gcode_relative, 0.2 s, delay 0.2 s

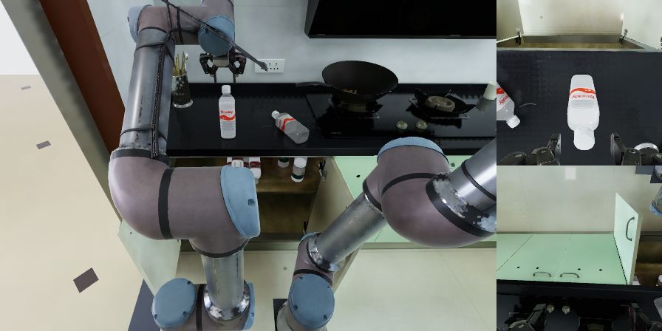R 146 -548 397, 49 -11 -87, 5 99 -10, 88. L 560 58 256, 42 1 -91, 0 100 1, 58. Camera -255 -2 583, 75 -2 -66, -2 -100 1

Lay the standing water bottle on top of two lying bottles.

T1 G91 G1 X0.0 Y0.0 Z0.0 A0.0 B0.0 C0.0 S87.6
T2 G91 G1 X8.2 Y0.4 Z-10.3 A0.0 B0.0 C0.0 S57.5
